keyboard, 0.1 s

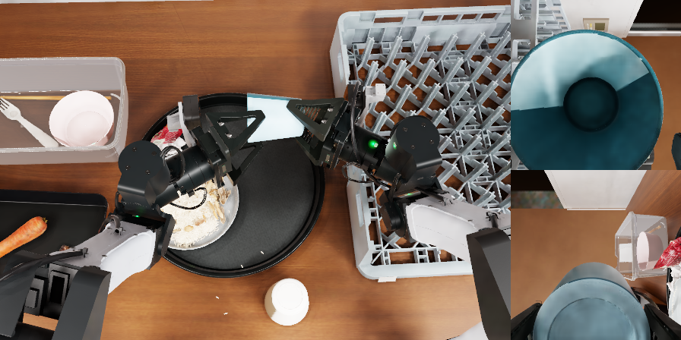R 61 688 354, -88 2 48, 1 100 -2, 62. L 2 681 324, 85 1 52, 0 -100 1, 93. Camera 888, 0 93 36, 100 0 0

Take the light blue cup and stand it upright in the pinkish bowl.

R> x4 L> d1 w4
